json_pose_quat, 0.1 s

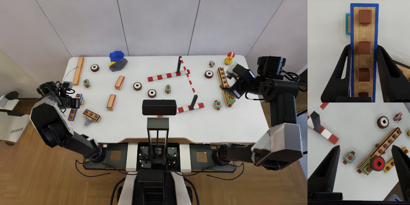R 240 -290 279, 63 32 -71, 71 -62 34, 68. L 242 448 73, 51 -1 -86, -6 -100 -3, 31. Camera -173 1 859, 47 3 -88, 3 -100 -2
{"right": {"position": [0.240, -0.290, 0.279], "rotation": [0.004, 0.816, 0.435, 0.381], "gripper": 0.068}, "left": {"position": [0.242, 0.448, 0.073], "rotation": [0.006, -0.964, 0.035, -0.263], "gripper": 0.031}}

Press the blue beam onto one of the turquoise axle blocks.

{"right": {"rotation": [0.004, 0.815, 0.435, 0.382]}, "left": {"position": [0.240, 0.456, 0.072], "rotation": [0.005, -0.965, 0.033, -0.261], "gripper": 0.000}}
